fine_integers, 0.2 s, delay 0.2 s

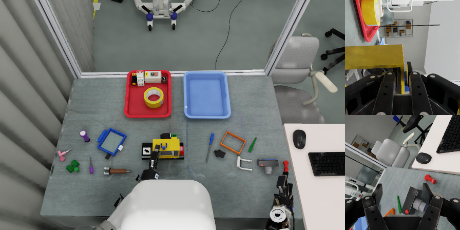R 316 -519 163, 86 -43 -26, -46 -45 -77, 72. L 460 46 146, 98 -21 4, -5 -2 100, 16. Camera -14 -23 1292, 49 0 -87, 1 -100 0
31584,-51910,16316,-17710,14674,-17096,7191,46038,4575,14602,12857,10131,10937,1631

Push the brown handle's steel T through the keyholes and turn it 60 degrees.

31584,-51912,16315,-17726,14653,-17091,7192,41997,5825,14547,12869,10157,10938,1770
